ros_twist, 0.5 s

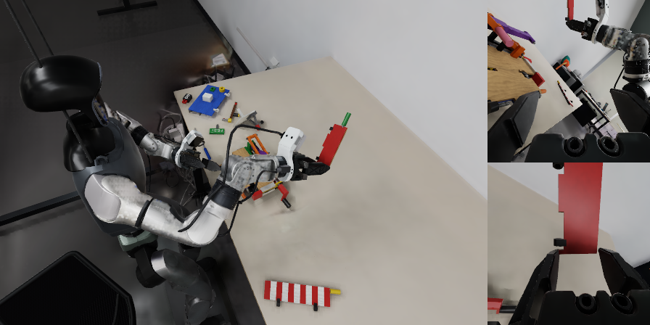R 469 -203 233, 95 -9 -30, 7 -87 49, 43. L 250 -4 115, 55 -82 17, -62 -26 74, 82. Camera 117 -545 792, 26 58 -77, 92 -40 0

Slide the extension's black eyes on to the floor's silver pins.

right_twist: {linear: {x: -0.033, y: 0.094, z: -0.014}, angular: {x: -0.46, y: 0.03, z: 0.56}}
right_gripper: {position: 0.000}
left_twist: {linear: {x: -0.027, y: -0.034, z: -0.007}, angular: {x: -0.24, y: 0.08, z: -0.09}}
left_gripper: {position: 0.082}
